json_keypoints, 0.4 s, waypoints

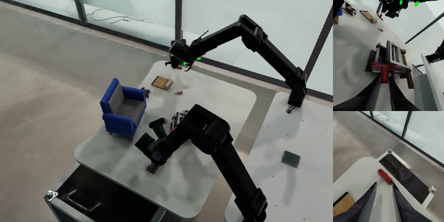R 579 -319 52, 49 -51 -71, -71 -70 1, 35. L 375 100 67, 6 -92 -39, -74 -30 60, 15. Camera 58 757 1024, 32 -58 -75, -88 -48 0
{"right": {"points": [519.7, -258.7, 136.7, 598.4, -300.2, 51.6, 559.2, -338.8, 52.0]}, "left": {"points": [367.6, 210.6, 113.0, 362.3, 94.9, 77.1, 388.2, 105.5, 56.2]}}

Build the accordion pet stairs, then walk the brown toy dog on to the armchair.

{"right": {"points": [538.6, -277.7, 108.4, 617.3, -317.7, 22.5, 578.3, -357.0, 23.0]}, "left": {"points": [367.4, 210.6, 113.2, 367.8, 97.2, 72.7, 382.6, 103.3, 60.7]}}
